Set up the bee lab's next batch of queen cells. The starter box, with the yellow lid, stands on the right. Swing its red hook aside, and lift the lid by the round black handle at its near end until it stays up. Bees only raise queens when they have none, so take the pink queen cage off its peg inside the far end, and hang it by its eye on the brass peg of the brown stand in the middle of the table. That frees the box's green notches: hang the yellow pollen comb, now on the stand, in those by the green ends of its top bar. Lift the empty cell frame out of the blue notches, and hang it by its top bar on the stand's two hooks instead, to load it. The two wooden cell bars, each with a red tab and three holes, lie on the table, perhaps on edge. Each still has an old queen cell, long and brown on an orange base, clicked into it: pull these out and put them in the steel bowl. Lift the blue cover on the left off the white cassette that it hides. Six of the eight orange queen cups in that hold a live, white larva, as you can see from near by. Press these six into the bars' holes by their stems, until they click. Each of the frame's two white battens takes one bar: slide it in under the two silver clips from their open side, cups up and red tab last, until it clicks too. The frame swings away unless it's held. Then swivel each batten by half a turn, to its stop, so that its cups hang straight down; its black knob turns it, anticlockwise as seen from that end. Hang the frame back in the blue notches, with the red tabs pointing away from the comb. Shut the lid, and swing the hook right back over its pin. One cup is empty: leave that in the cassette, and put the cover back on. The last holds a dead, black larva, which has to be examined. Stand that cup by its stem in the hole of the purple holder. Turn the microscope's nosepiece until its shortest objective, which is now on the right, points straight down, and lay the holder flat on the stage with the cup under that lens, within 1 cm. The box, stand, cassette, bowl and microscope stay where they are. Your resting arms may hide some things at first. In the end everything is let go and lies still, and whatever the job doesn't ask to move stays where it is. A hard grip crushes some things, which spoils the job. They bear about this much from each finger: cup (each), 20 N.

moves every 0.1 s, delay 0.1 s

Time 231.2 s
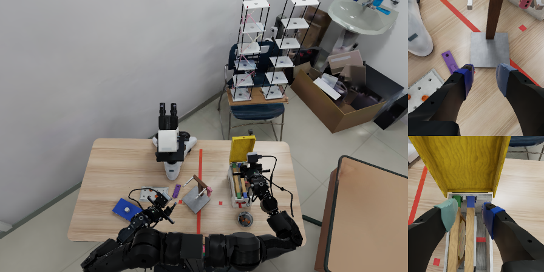C558 R544763382491561579599500511029e572738291 L460783340556557560573501431024e401736267

R507454523508501499500e494499518
R507455525509501500500e492500520
R505459529510501502500
R507464531510502502500
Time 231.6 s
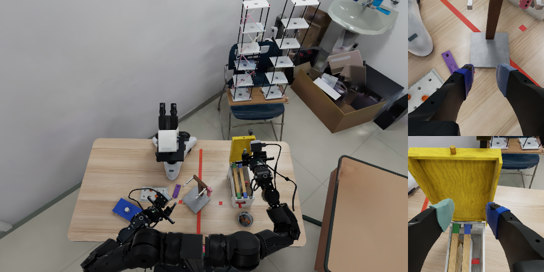C558 R546746391491551585599498511035e570737297 L460783340556557560573501431024e401736267

R505479524508502502500
R504493516505502501500
R503501510503501501500
R503499509503501501500
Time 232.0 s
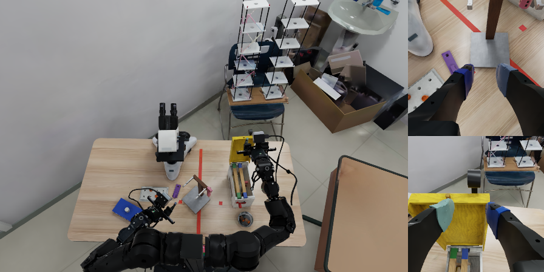C558 R547739399491543590599499510035e567737303 L460783340556557560573501431024e401736267

R503498509503502501500
R503498509503501501500
R502498508503501501500
R504499506
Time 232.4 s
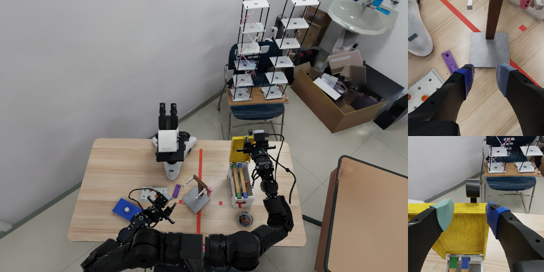C558 R548739402491540591600501510035e566737305 L460783340556557560573501431024e401736267

R502499503
R502499501
R502499501
R502499501
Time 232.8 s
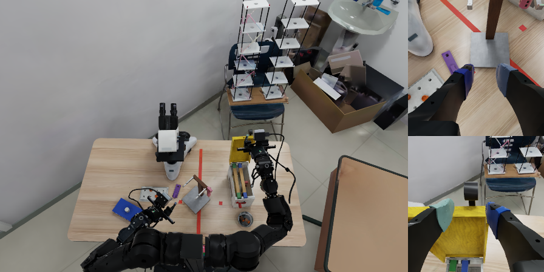C558 R548739403491539592600501509035e565738305 L460783340556557560573501431024e401736267

R502499501
R502499501
hold
hold
hold
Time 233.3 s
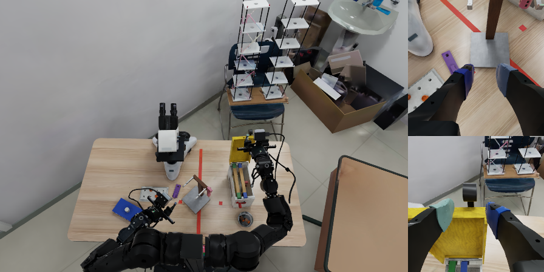C558 R548738403491538592600501509035e565738306 L460783340556557560573501431024e401736267

hold
R499504510
R498509520
R497510519
R499507513
R499505506
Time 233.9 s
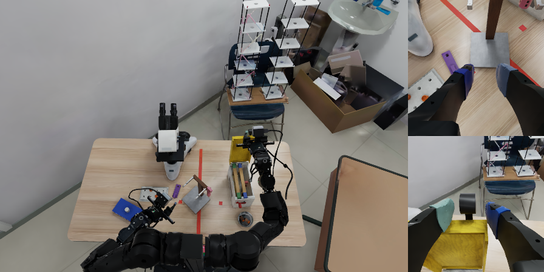C558 R548741410492538592600501508035e562738309 L460783340556557560573501431024e401736267

R498503502
R498501500499499500474
R497500500500499500474
R499500500500499500486
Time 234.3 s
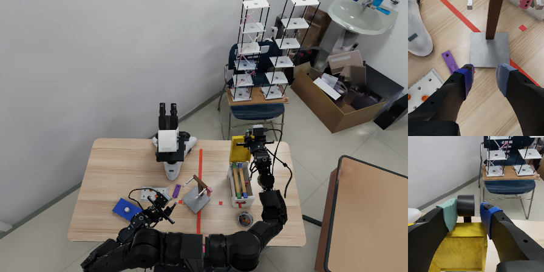C558 R548741411492538592600501508020e561737310 L460783340556557560573501431024e401736267

R500501500499500500494
R500501500499500500494
R500500500500500500494
R502499490
R504498480
R503497472
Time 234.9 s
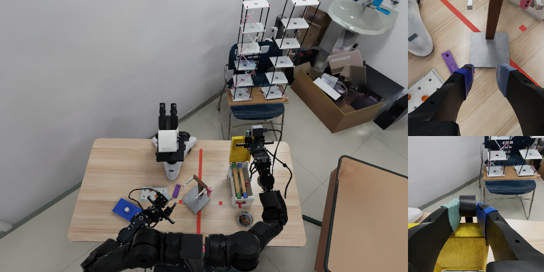C558 R548741409492538592600501509016e562738309 L460783340556557560573501431024e401736267

R503497468
R503498464
R503500462
R502500474
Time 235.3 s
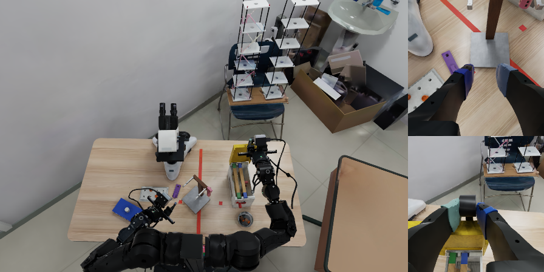C558 R549740396491538592600501509016e568738298 L460783340556557560573501431024e401736267

R502503474
R503506468
R502505475e507498475
R502507475e506497475
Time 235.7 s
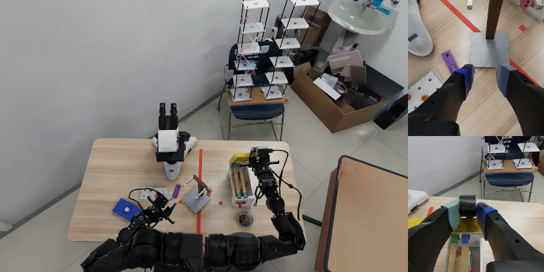C558 R550741385491538592600501509016e573736287 L460783340556557560573501431024e401736267

R504510470
R502509476
R502512476
R502515471
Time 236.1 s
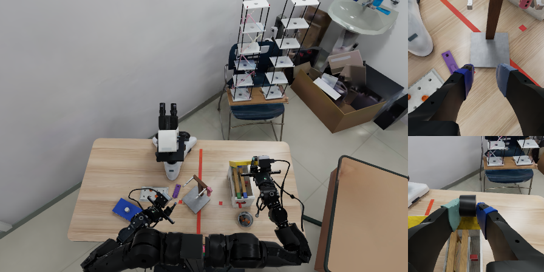C558 R551745376491538592600501509016e575735277 L460783340556557560573501431024e401736267

R502513477
R502515478
R502519473
R502516479
